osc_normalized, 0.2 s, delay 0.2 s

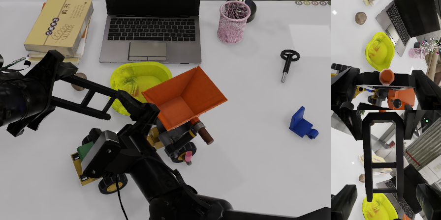R 345 60 209, 84 54 -7, 43 -57 70, 78. L 377 148 254, 72 -28 -64, 42 -56 71, 66. Camera 6 -37 726, 56 -1 -83, -1 -100 0

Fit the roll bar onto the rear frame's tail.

[0.000, -0.003, 0.004, 0.000, 0.000, 0.000, -0.74, 0.000, 0.000, 0.000, 0.000, 0.000, 0.000, 0.44]
